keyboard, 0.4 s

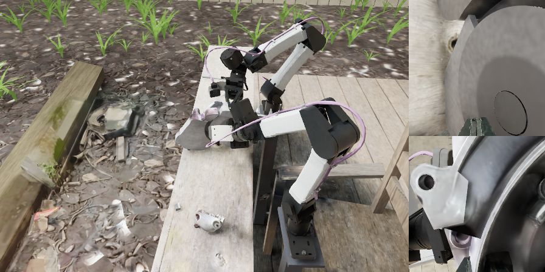R 95 679 1056, -23 32 -92, 8 95 31, 8. L 94 749 973, -24 63 74, -7 -77 63, 0. Camera 894, 0 61 79, 100 0 0

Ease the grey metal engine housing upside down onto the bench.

R> a6 r1 w24 k6 l2 x8 L> a8 r13 w48
